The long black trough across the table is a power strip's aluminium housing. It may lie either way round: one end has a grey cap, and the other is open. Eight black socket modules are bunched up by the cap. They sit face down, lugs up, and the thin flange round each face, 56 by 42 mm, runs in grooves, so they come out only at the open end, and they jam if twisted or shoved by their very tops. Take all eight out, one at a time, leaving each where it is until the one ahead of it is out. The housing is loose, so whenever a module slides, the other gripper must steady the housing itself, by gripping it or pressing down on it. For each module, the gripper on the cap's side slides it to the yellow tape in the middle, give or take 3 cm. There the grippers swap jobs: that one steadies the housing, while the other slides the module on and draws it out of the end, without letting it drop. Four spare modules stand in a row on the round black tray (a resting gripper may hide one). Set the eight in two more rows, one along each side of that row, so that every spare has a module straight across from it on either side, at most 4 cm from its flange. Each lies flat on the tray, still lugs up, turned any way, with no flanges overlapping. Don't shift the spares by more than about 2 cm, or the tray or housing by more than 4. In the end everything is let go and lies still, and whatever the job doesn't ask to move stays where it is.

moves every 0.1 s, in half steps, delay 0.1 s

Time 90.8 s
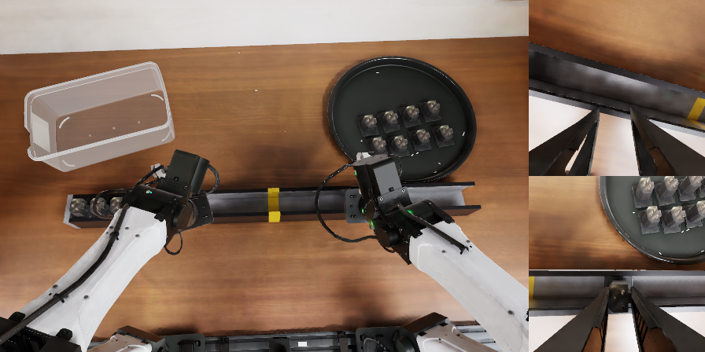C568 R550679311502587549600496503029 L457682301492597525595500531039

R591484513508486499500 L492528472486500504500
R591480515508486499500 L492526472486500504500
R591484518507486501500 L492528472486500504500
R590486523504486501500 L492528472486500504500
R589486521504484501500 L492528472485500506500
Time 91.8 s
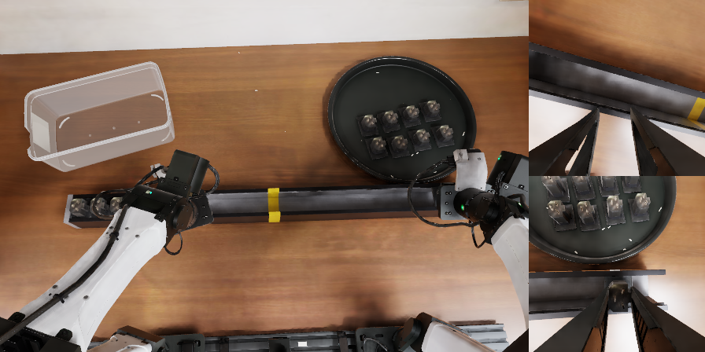C568 R593679312506587549600492501029 L456682301492596525595500531039

R593484522509486505500 L492526472486500504500
R593484522509488505500 L492528472486500504500
R593486522509488505500 L492528472485500506500
R592486521509490505500 L492526472485500506500
R575484526510492510500 L490526474488500505500
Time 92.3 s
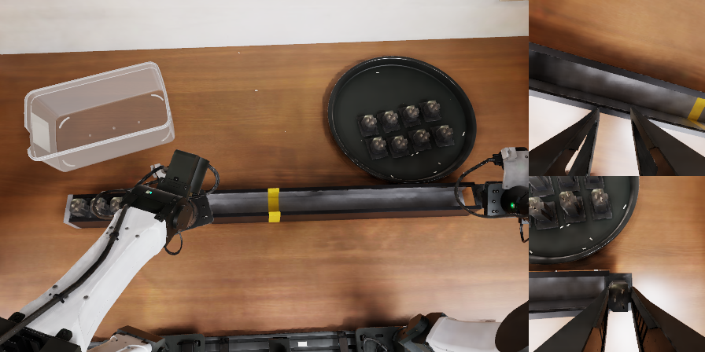C568 R615679313506588548600492501029 L456682301492596525595500531039

R560482531509494515500 L490526474488500505500
R527474564509494515500 L498504490495500503500
R504466592508494512500 L505480507503500500500
R474460619508494509491 L505450509507500498500
R450460633508496509491 L507418514511500496500
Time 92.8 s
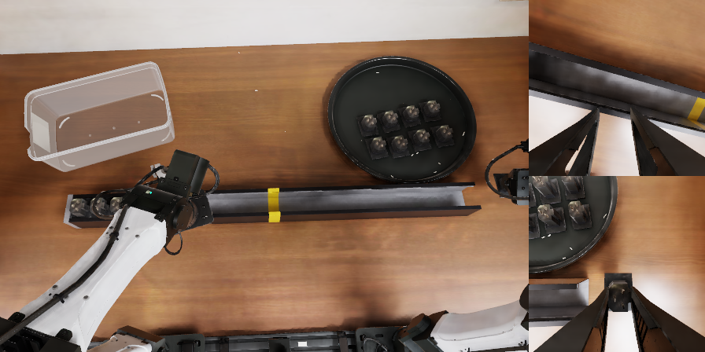C568 R627677321502588547600496503029 L456682301492597524595500531039

R417472631506498508492 L506394518515500494500
R397484625506498508490 L503384521517500496500
R376492618504498508490 L470420517518508500500
R372494614504500508490 L438456516519514502500
R368496609502500507490 L392476517525526508500
